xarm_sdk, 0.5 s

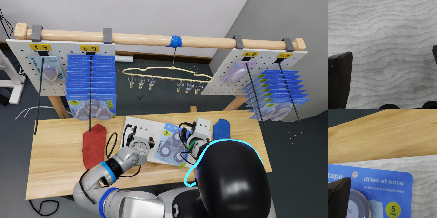R 291 -98 84, 69 -14 -71, -23 -97 -3, 64. L 272 103 66, 63 -14 -77, -21 -98 0, 63. Camera -5 194 939, 41 -19 -89, -4 -98 19
right.set_servo_cartesian([291.0, -98.2, 83.5, -177.4, -44.8, -15.4])
right.set_gripper_position(683)
left.set_servo_cartesian([271.6, 103.1, 66.2, 179.8, -39.9, -12.0])
left.set_gripper_position(674)

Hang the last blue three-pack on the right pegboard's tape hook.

right.set_servo_cartesian([290.4, -64.7, 70.0, -180.3, -36.4, -14.0])
right.set_gripper_position(685)
left.set_servo_cartesian([271.5, 103.2, 66.0, 179.8, -39.9, -12.0])
left.set_gripper_position(682)
